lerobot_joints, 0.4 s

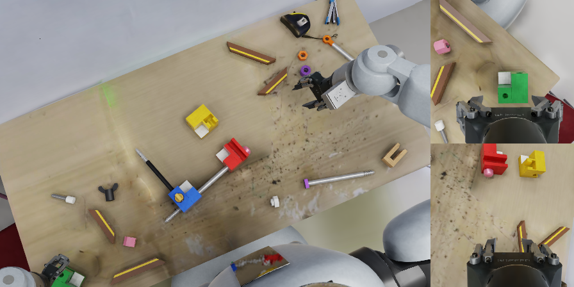R joints -53 15 -10 108 -10 -7 -50, 391 -317 138, 27 28 -92, 92 20 33, 49. L joints 6 7 78 -116 38 -15 46, 221 441 93, 2 0 -100, -62 79 -1, 92. Camera 145 41 1239, 20 -9 -98, -42 -91 0
{"right_j1.pos": -52.5, "right_j2.pos": 15.4, "right_j3.pos": -10.2, "right_j4.pos": 108.4, "right_j5.pos": -10.1, "right_j6.pos": -7.0, "right_j7.pos": -50.2, "right_grip.pos": 48, "left_j1.pos": 6.5, "left_j2.pos": 6.5, "left_j3.pos": 78.1, "left_j4.pos": -115.9, "left_j5.pos": 37.5, "left_j6.pos": -14.5, "left_j7.pos": 45.5, "left_grip.pos": 90}

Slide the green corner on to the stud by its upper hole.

{"right_j1.pos": -52.5, "right_j2.pos": 15.4, "right_j3.pos": -10.2, "right_j4.pos": 108.4, "right_j5.pos": -10.1, "right_j6.pos": -7.0, "right_j7.pos": -50.2, "right_grip.pos": 49, "left_j1.pos": 13.3, "left_j2.pos": 7.1, "left_j3.pos": 72.0, "left_j4.pos": -115.1, "left_j5.pos": 36.6, "left_j6.pos": -15.4, "left_j7.pos": 44.6, "left_grip.pos": 90}
